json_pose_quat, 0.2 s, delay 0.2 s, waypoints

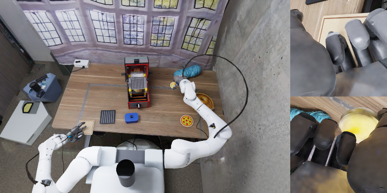R 617 -278 235, 0 0 -100, -97 23 0, 55, tips -50 -134 238, -51 -207 239, -15 -137 142, 7 -135 145, 23 -142 130. L 313 420 73, 71 -69 -17, -11 12 -99, 53, tips -42 133 233, -41 197 234, -12 139 145, 10 140 147, 28 145 133. Camera -161 -49 1350, 52 0 -86, 4 -100 2
{"right": {"position": [0.617, -0.278, 0.235], "rotation": [0.001, -0.619, 0.786, -0.002], "gripper": 0.055, "thumb": [-0.050, -0.134, 0.238], "index": [-0.051, -0.207, 0.239], "middle": [-0.015, -0.137, 0.142], "ring": [0.007, -0.135, 0.145], "little": [0.023, -0.142, 0.130]}, "left": {"position": [0.313, 0.420, 0.073], "rotation": [0.254, -0.294, 0.705, -0.593], "gripper": 0.053, "thumb": [-0.042, 0.133, 0.233], "index": [-0.041, 0.197, 0.234], "middle": [-0.012, 0.139, 0.145], "ring": [0.010, 0.140, 0.147], "little": [0.028, 0.145, 0.133]}}

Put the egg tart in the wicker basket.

{"right": {"position": [0.609, -0.323, 0.220], "rotation": [0.001, -0.596, 0.803, -0.001], "gripper": 0.011}, "left": {"position": [0.314, 0.420, 0.074], "rotation": [0.255, -0.298, 0.704, -0.592], "gripper": 0.056, "thumb": [-0.042, 0.134, 0.233]}}
